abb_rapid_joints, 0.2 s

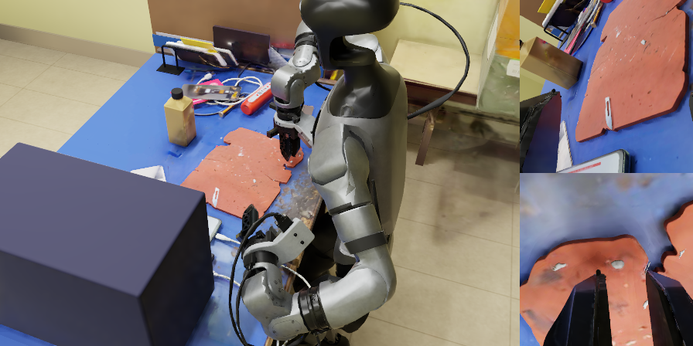R joints -77 -64 85 -53 -8 28 71, 139 -92 29, -8 4 -100, 41 91 0, 16. L joints 29 42 20 -1 -30 -78 -74, 112 159 85, 36 -92 -14, -58 -11 -81, 56. Camera -111 747 783, 26 -68 -68, -93 -36 0
T_ROB_R: MoveAbsJ [-77.1,-64.4,84.5,-53.4,-8.3,28.3,71.3], vmax, fine, tool0;
T_ROB_R: g_MoveTo 16.4;
T_ROB_L: MoveAbsJ [28.8,42.1,19.9,-0.8,-29.8,-78.3,-74.4], vmax, fine, tool0;
T_ROB_L: g_MoveTo 56.1;

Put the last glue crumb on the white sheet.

T_ROB_R: MoveAbsJ [-75.7,-63.9,86.1,-53.3,-9.1,29.0,70.7], vmax, fine, tool0;
T_ROB_R: g_MoveTo 17.3;
T_ROB_L: g_MoveTo 55.1;
